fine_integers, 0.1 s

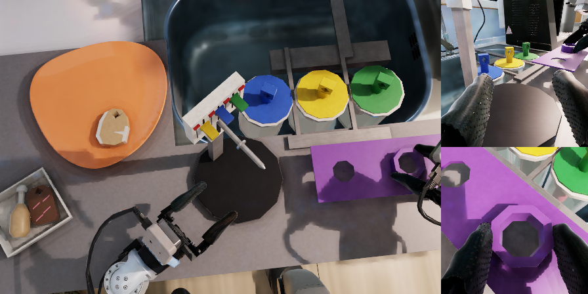R 238 -293 75, 60 41 -68, 56 -83 0, 48. L 264 27 98, 43 -90 11, -90 -43 1, 53. Camera 163 45 803, 25 -7 -97, -28 -96 0
23769,-29257,7451,-25698,-7823,-11117,4795,26409,2712,9765,14314,-8987,15888,5308

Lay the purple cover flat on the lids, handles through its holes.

23917,-29047,7682,-25588,-7798,-11260,3542,26410,2706,9774,14290,-8984,15889,5412
